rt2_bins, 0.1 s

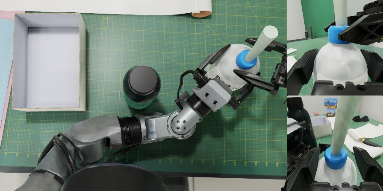R 292 -214 182, 36 92 -18, 93 -37 -3, 57. L 288 -219 145, 72 -68 14, -69 -73 0, 75. Camera 149 2 784, 10 -4 -99, 3 -100 5

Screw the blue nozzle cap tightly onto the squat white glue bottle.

0 128 128 127 128 128 128 75 129 129 127 131 130 130 62
